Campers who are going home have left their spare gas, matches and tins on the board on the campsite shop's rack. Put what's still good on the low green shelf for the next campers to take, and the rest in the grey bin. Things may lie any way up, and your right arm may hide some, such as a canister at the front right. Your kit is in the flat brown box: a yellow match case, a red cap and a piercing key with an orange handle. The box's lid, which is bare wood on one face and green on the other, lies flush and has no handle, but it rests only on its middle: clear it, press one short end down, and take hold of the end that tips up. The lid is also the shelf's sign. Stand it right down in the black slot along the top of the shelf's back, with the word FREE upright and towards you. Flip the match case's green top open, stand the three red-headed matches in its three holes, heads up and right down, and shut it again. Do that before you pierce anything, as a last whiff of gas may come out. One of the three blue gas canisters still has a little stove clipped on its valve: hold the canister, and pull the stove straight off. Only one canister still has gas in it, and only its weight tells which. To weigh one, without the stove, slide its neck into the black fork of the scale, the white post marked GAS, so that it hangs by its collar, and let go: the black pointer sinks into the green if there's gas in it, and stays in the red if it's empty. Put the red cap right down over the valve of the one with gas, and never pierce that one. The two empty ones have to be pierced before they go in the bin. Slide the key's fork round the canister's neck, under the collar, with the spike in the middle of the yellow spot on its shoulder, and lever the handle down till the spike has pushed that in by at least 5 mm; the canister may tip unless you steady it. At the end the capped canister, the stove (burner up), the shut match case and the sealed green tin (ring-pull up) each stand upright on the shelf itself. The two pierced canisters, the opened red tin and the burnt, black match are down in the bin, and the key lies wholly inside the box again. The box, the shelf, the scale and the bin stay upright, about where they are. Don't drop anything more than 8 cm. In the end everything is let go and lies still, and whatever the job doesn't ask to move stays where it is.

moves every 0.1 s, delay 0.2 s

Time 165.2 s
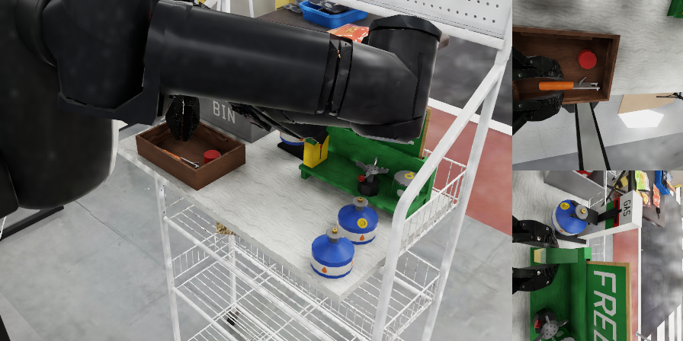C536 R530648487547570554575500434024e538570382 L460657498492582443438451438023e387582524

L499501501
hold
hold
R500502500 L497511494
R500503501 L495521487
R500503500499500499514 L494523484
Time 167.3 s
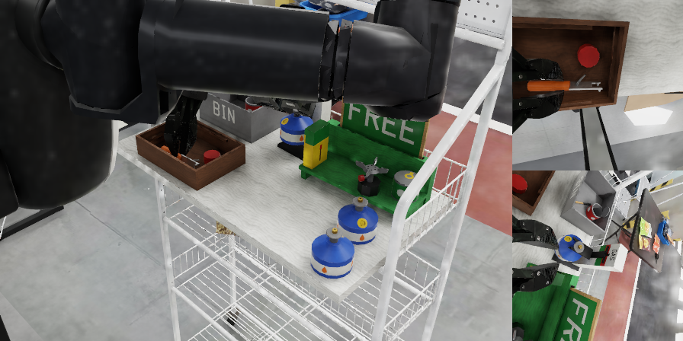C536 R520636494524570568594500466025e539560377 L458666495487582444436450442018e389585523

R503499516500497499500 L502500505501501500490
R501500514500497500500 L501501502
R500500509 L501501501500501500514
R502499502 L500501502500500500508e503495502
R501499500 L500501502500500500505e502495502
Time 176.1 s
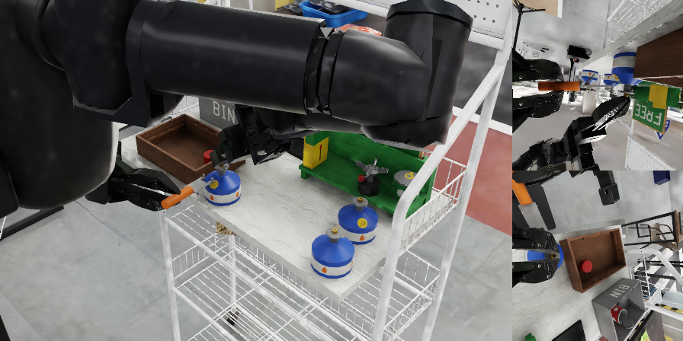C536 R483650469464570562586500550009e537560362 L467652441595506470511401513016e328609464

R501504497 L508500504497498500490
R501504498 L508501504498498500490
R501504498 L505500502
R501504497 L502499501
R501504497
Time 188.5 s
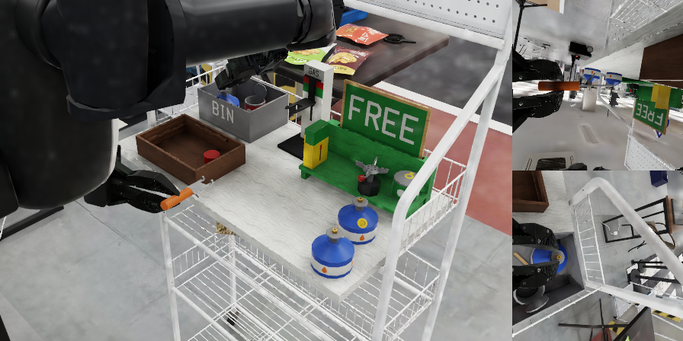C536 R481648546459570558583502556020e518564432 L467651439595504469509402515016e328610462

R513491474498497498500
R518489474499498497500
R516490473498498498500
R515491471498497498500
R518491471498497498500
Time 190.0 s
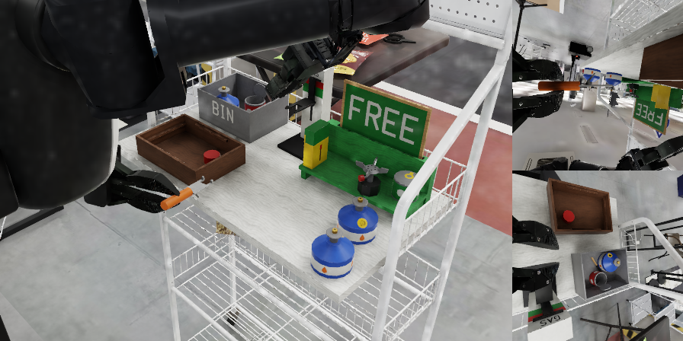C536 R510634503461580545576500565023e537545397 L467651439595504469509402515016e328610462

R518497470498497498500
R518498471498498498500
R516500471498498498500
R516503471498497498500
R516505470498497498500
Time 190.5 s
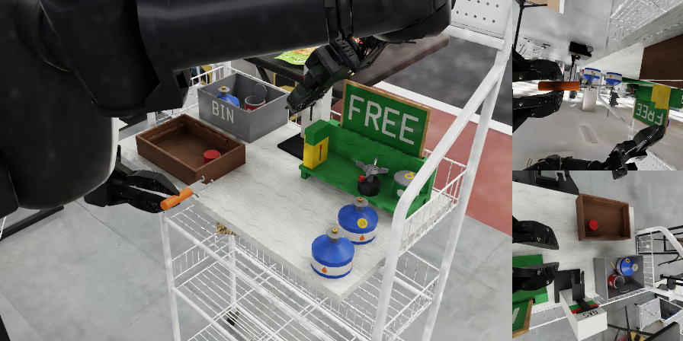C536 R520633488463584540573500568023e539543384 L467651439595504469509402515016e328610462

R517506470498498497500
R516506470498498498500
R515506470498497498500
R517506470498497498500
R516505471498498498500
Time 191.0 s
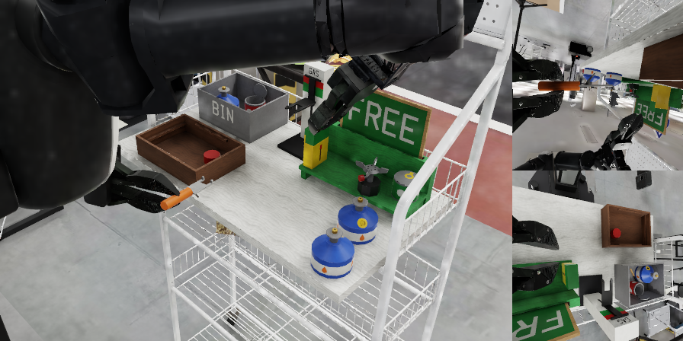C536 R530636472465587535570500571023e539544373 L467651439595504469509402515016e328610462

R517506471498498498500
R516506471498497498500
R517506470498498498500
R517505472498499498500
R511503484
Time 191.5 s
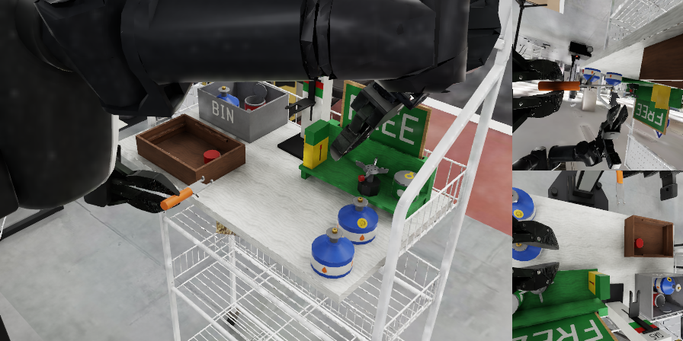C536 R538640456466589529566500575023e537546362 L467651439595504469509402516016e328610462

R509502487499499498500
R510502484
R509503484499499499500
R508502488
R507501491500499499500
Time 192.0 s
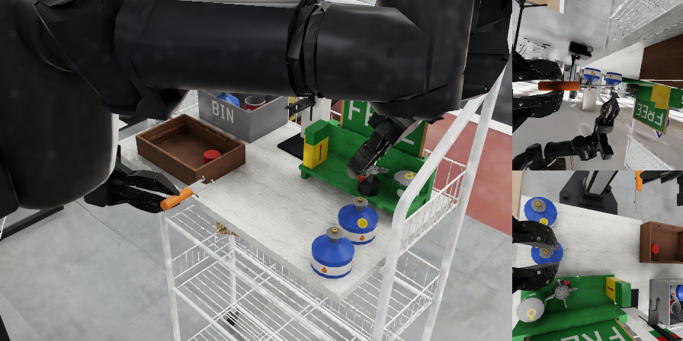C536 R544642446468591526565501576023e535548355 L467651439595504469509402516016e328610462

R506501493
R505501494
R505500494499499499500
R505501494
R504500495
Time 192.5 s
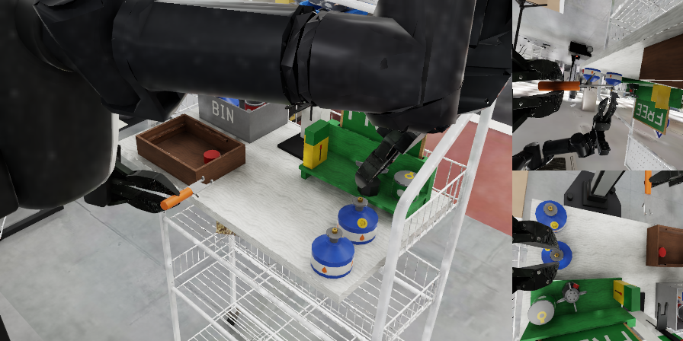C536 R547643441469592525564501577023e534549353 L467651439595504469509402516016e328610462

R504501494
R503500497
hold
hold
hold
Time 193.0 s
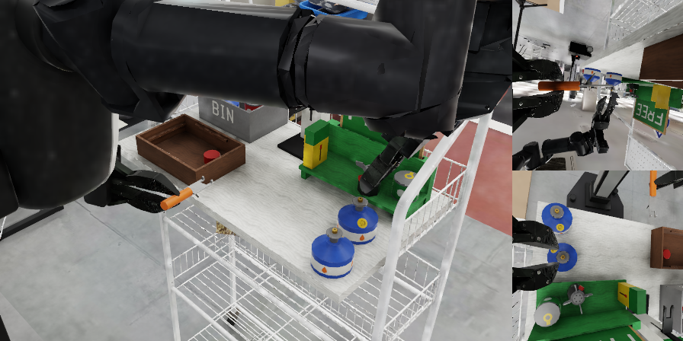C536 R548644439469592524564501577023e534550352 L467651439595504469509402516017e328610462

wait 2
R498509503
R496518506
R493520504
R494516503
R496510502
R497506500
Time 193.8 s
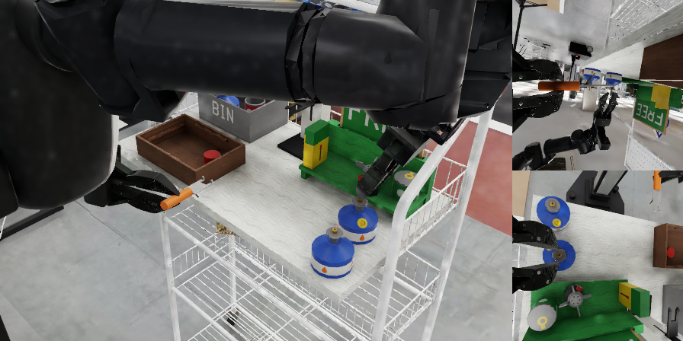C536 R547649441470592525564500577023e535550355 L467651439595504469509402516017e328610462

R498503500500500500490
R498502500500499500490
R498502500500499500480
R498502500500500500484
R499502500499500500492
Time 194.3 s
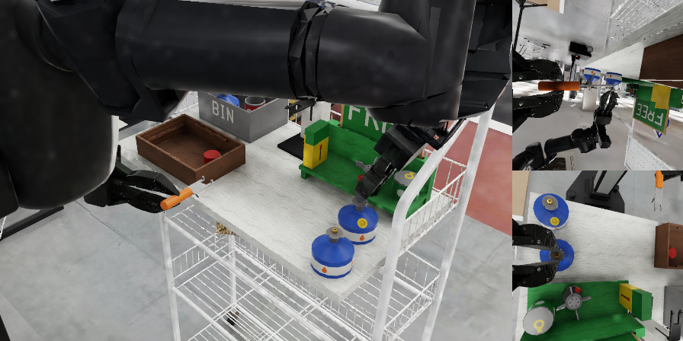C536 R547651442469592525563500578013e535550356 L467651439595504469509402516017e328610462

R499502500499500500493
R499501500500500500493
R499502500500500500493
R497489501501501500492
R495475503
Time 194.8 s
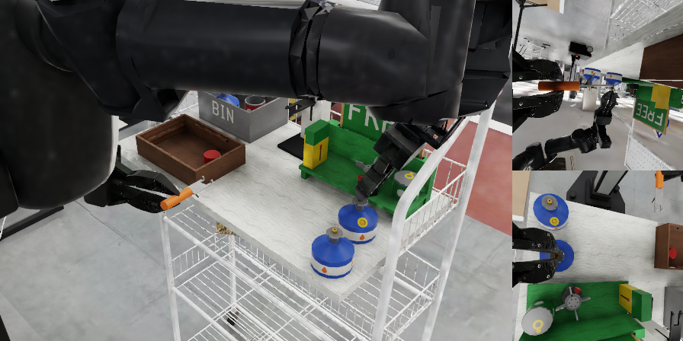C536 R546651442470592524563500578009e535550355 L467651439595504469509402516017e328610462

R487469512504505500493
R480470522508508500492
R472478522508508501493
R471482523508509501493
R474485521508508501493
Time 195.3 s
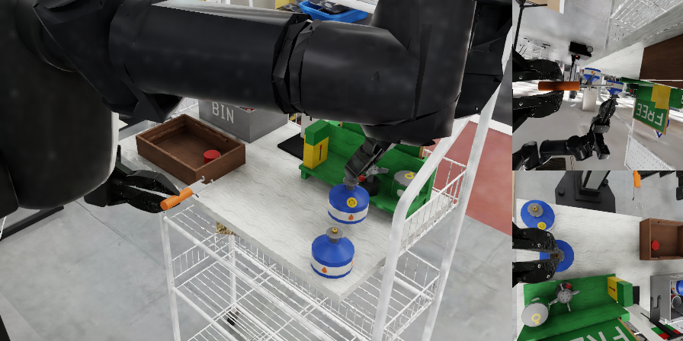C536 R541641446472590533571497570009e533550349 L467651439595504469509402516017e328610462

R474486521507508500493
R473485522507510500492
R475486519507508500492
R478487520506510501492
R476487524506514502493
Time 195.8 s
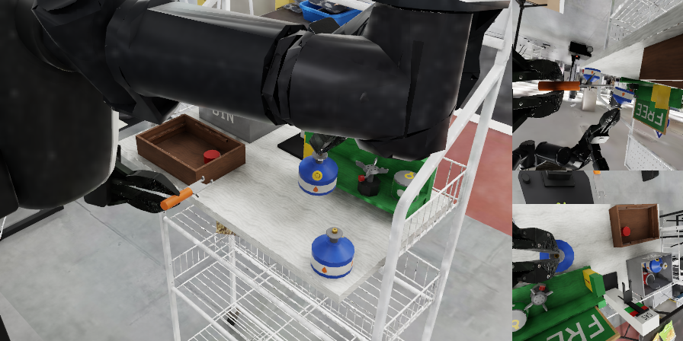C536 R528635456479585548583489555009e532551347 L467651439595504469509402516017e328610462

R482491516504508501492
R484494515503508501492
R483492522503515501492
R476491528501514502493
R477492529500513503492
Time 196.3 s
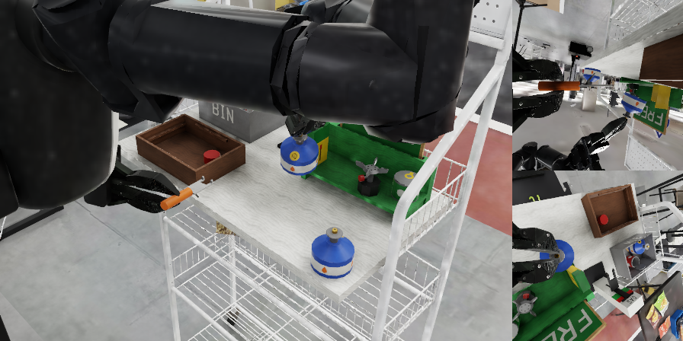C536 R519631466489580559594488533009e533548351 L467651439595504469509402516017e328610462

R486494522500509502493
R490497523498508502492e506484537
R489498531496511503493
R492496528497508501492
R500502528496506501493
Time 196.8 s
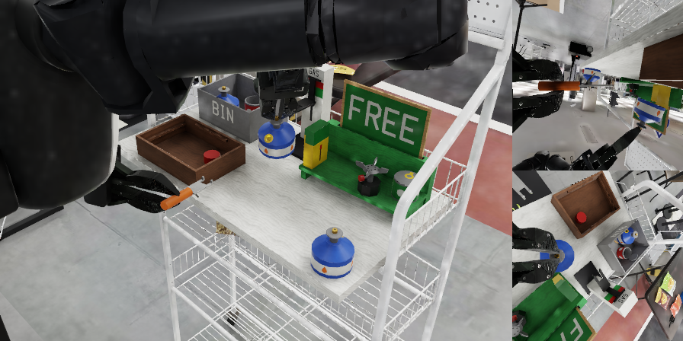C536 R509630478498582557599494512009e538541370 L467651439595504469509402516017e328610462

R504509531493507502492
R506506530494506502492
R509505526496504501492
R510507521496503501493
R508507517496502501492
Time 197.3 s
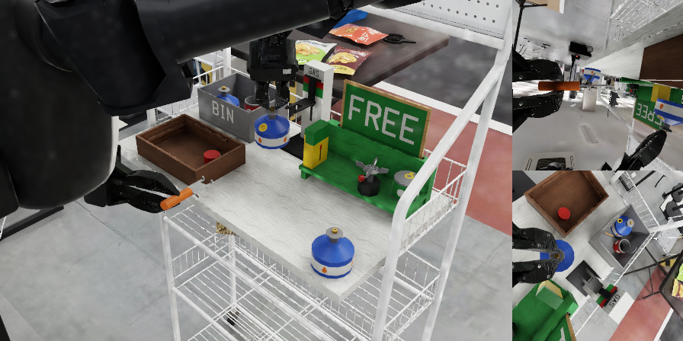C536 R508633491501588548600498501009e537536392 L467651439595504469509402516017e328610462

R507505515497502501492
R505503513
R504502509499501501492
R503501507498501501492
R502501508
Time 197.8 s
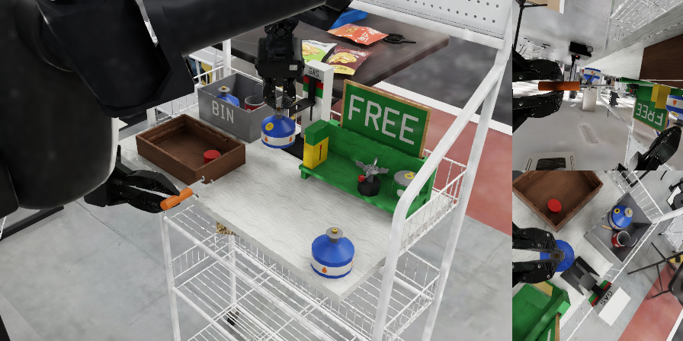C536 R511636498501591542600499498009e534536403 L467651439595504469509402516017e328610462

R502502509499501500493
R502502508
R502501507499501501493
R502500504
R501499503
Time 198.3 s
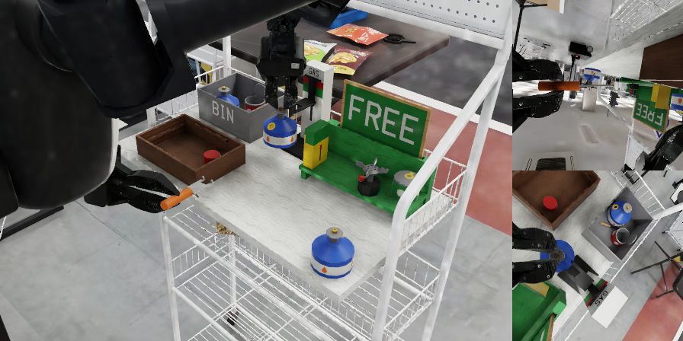C536 R512638501501592539600500497009e532536408 L467651439595504469509402516017e328610462

R500499502
R499499502
R499499501
R499498501
R499499501
R499499501
R499499501
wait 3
R508499506500499499492
R514498511
R518498512500499499492
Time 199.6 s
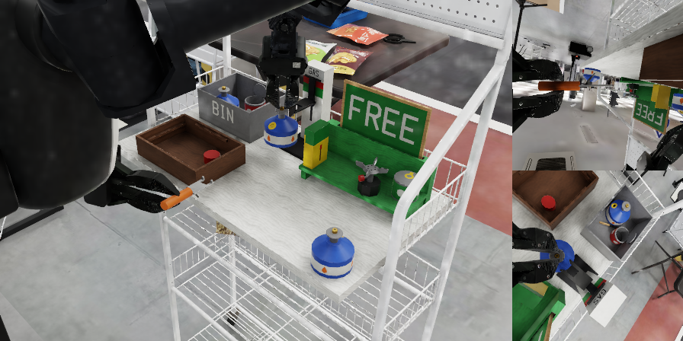C536 R513638502501592539600501497009e532536409 L467651439595504469509402516017e328610462

R511499506
R509501504
R508503505
R509503506
R508502505
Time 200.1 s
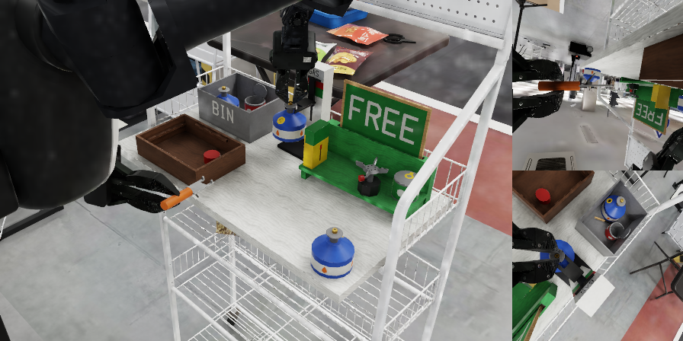C536 R518637506500592539600500499009e531536412 L467651439595504469509402516017e328610462

R507502504
R505502502
R504505501
R503508500
R502506500500500499515
